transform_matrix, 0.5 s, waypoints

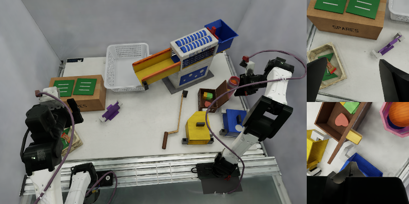R 331 -436 166, 41 45 -79, 38 -88 -30, 0. L 212 335 304, 90 14 -42, 15 -99 -1, 82. Camera -141 10 932, 51 -3 -86, -7 -100 -1
right matrix: 0.829 0.377 0.414 0.331 0.172 -0.875 0.452 -0.436 0.533 -0.303 -0.790 0.166; gripper: 0.000
left matrix: 0.419 0.151 0.895 0.212 0.058 -0.989 0.140 0.335 0.906 -0.007 -0.423 0.304; gripper: 0.082

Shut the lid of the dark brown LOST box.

right matrix: 0.835 0.195 0.515 0.323 -0.018 -0.925 0.379 -0.435 0.550 -0.326 -0.769 0.125
left matrix: 0.415 0.150 0.897 0.212 0.059 -0.989 0.138 0.335 0.908 -0.004 -0.419 0.304; gripper: 0.083
